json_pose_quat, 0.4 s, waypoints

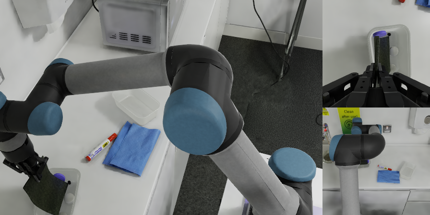R 664 206 125, -14 -3 -99, -97 -17 14, 6. Camera 128 665 1041, 23 -65 -72, -94 -33 0
{"arm": {"position": [0.664, 0.206, 0.125], "rotation": [0.055, 0.765, -0.640, -0.045], "gripper": 0.006}}

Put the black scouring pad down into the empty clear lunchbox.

{"arm": {"position": [0.660, 0.186, 0.207], "rotation": [0.062, 0.778, -0.624, -0.047], "gripper": 0.000}}
